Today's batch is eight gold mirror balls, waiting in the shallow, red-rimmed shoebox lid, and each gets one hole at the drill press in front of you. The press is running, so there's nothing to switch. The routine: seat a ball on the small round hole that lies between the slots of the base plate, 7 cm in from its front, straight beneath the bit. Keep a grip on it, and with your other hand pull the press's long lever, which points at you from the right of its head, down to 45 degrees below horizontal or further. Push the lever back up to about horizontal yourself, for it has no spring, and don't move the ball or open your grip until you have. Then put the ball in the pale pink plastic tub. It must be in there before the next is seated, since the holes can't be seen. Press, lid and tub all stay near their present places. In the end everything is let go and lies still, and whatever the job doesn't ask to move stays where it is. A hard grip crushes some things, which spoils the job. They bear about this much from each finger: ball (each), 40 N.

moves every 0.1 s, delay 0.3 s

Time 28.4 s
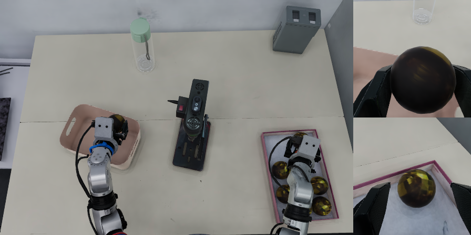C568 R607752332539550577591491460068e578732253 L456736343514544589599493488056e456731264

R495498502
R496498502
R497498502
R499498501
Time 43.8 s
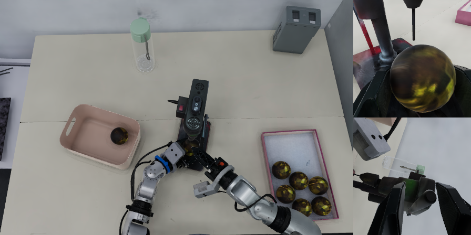C568 R513717314432518571474404499022e584720258 L517760331576523561563499422057e471743257

L499502499
hold
R500506500504499498500
R500512500508499497500
R500522501514498495500
R500529502517498493500
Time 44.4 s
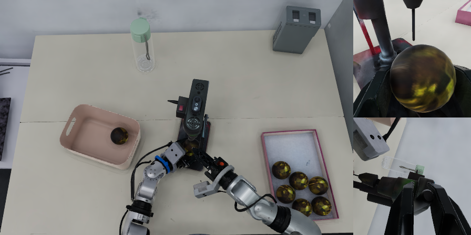C568 R513717314432517571474404497016e584721258 L517760331576523561563500422057e471743257

R499531505520498492500
R499531506521498491500
R499532508521498491500
R500532509521498491500
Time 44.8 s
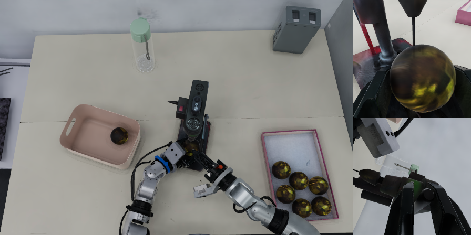C568 R514724315431507572467408478016e584724256 L517760331576523561563500422057e471743257

R500530511520498491500
R501529512520498491500
R501525512517499492500
R501521512515499493500
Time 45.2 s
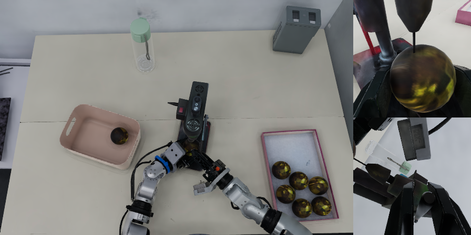C568 R514734319430495571459421455016e580728256 L517760331576523561563500422057e471743257

R500514507510499495500
R500510504506500496500
R499502497498500500500
R499497493492500502500
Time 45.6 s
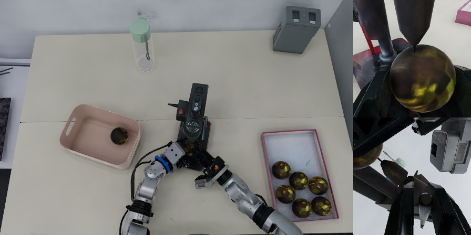C568 R514740324429488569453435440016e576731257 L517760331576523561563500422057e471743257

R498488486485499505500
R496480482482499508500
R493473480480498510500
R492470481479498511500
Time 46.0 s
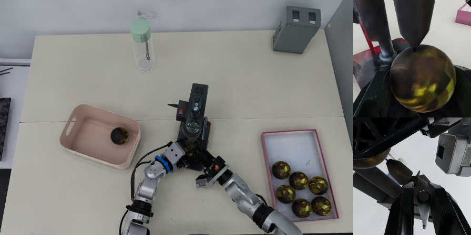C568 R516740323430493571452431446016e578730256 L517760331576523561563500422057e471743257

R493467483478499511500
R493465485479499511500
R494465488479500510500
R495464490480500510500
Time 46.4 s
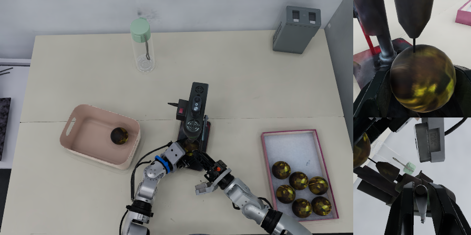C568 R515733317432504573459415466016e582726255 L517760331576523561563500422057e471743257

R496467492482500509500
R497471495484500508500
R498479497490500506500
R498484497495500504500
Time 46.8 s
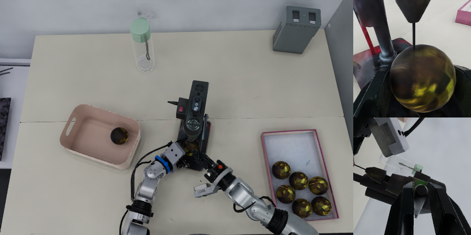C568 R514722315433516572468406490016e584723256 L517760331576523561563500422057e471743257

R498490498498500503500
R498493498
R498495498
R498495498
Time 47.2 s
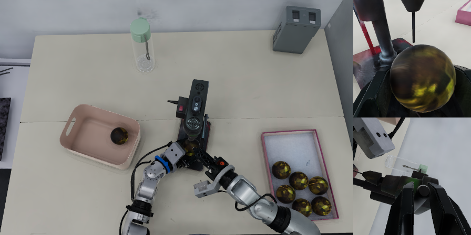C568 R514718314433520571472404501016e584721258 L517760331576523561563500422057e471743257

R498495498
R498495498
R498496499
R498497499
